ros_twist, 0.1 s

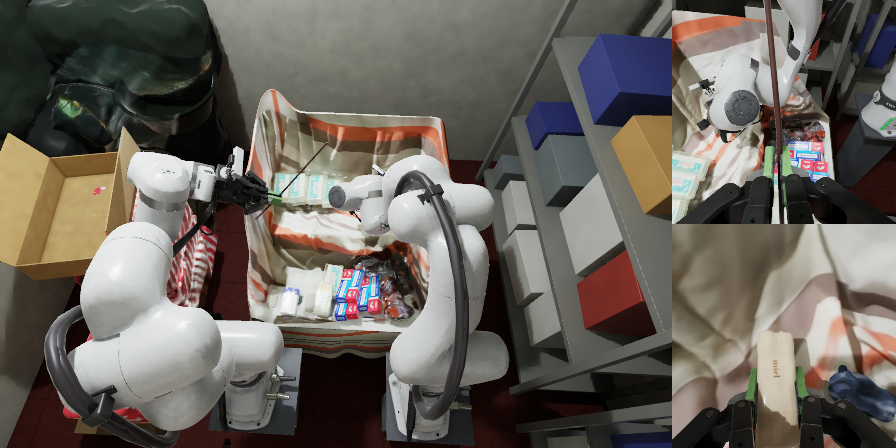R 634 -135 43, 52 -46 -72, -65 -76 1, 33. L 373 177 396, 11 -88 -46, -99 -16 6, 9. Camera -193 -9 1240, 51 3 -86, 5 -100 0

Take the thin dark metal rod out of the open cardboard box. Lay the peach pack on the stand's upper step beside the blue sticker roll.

right_twist: {linear: {x: 0.006, y: -0.002, z: -0.028}, angular: {x: 0.00, y: 0.00, z: 0.00}}
right_gripper: {position: 0.000}
left_twist: {linear: {x: 0.000, y: -0.031, z: -0.004}, angular: {x: -0.04, y: -0.07, z: -0.08}}
left_gripper: {position: 0.000}
